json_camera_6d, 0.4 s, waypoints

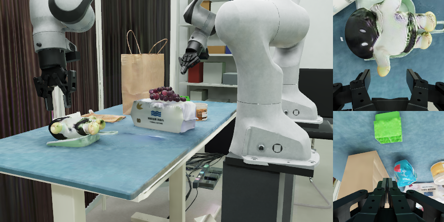R 85 -200 1553, -41 85 -34, 77 12 -63, 1. L -316 -20 921, 13 99 0, 93 -12 -34, 54. Camera 279, 0 -98 -19
{"right": {"position": [0.085, -0.200, 1.553], "rotation": [0.495, 0.520, 0.696, 0.766, 0.117, -0.632], "gripper": 0.001}, "left": {"position": [-0.316, -0.020, 0.921], "rotation": [0.339, -0.046, 0.940, 0.931, -0.125, -0.342], "gripper": 0.054}}

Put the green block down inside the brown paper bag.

{"right": {"position": [0.104, -0.182, 1.585], "rotation": [0.440, 0.573, 0.692, 0.791, 0.118, -0.600], "gripper": 0.046}, "left": {"position": [-0.303, -0.061, 0.911], "rotation": [0.365, -0.152, 0.918, 0.925, -0.053, -0.376], "gripper": 0.085}}
